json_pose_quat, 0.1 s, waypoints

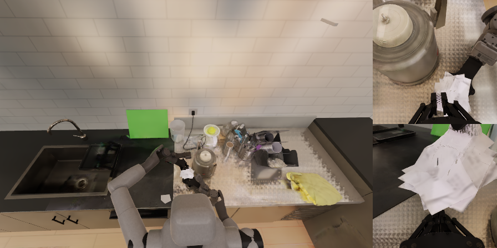R 462 13 40, 62 75 -21, 77 -64 0, 3. L 489 5 173, 1 -67 -74, -100 -1 0, 9. Camera -90 47 1247, 69 -3 -72, -3 -100 2
{"right": {"position": [0.462, 0.013, 0.040], "rotation": [0.266, -0.703, -0.333, -0.569], "gripper": 0.003}, "left": {"position": [0.489, 0.005, 0.173], "rotation": [0.251, 0.663, -0.657, 0.255], "gripper": 0.009}}

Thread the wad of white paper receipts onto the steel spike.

{"right": {"rotation": [0.266, -0.702, -0.333, -0.570], "gripper": 0.000}, "left": {"position": [0.489, 0.006, 0.162], "rotation": [0.252, 0.664, -0.657, 0.253], "gripper": 0.000}}
